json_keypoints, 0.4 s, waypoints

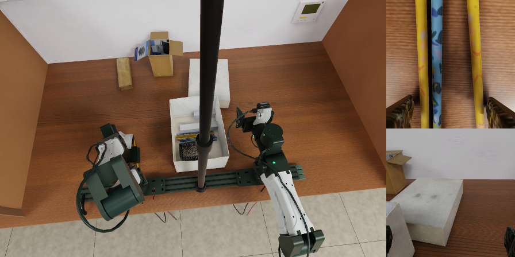R 240 -217 188, 99 12 -8, 12 -99 -5, 93. L 133 297 14, 13 0 -99, 3 -100 0, 63. Camera -190 34 890, 46 -3 -89, -9 -100 -2
{"right": {"points": [120.8, -231.8, 197.7, 233.0, -161.2, 191.1, 246.1, -273.7, 185.0]}, "left": {"points": [117.5, 296.9, 132.6, 134.5, 255.9, 13.6, 132.1, 338.9, 13.7]}}

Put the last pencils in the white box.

{"right": {"points": [120.8, -231.8, 197.8, 233.0, -161.3, 191.2, 246.1, -273.7, 185.1]}, "left": {"points": [118.3, 297.4, 132.6, 135.0, 270.5, 13.6, 132.7, 325.7, 13.7]}}
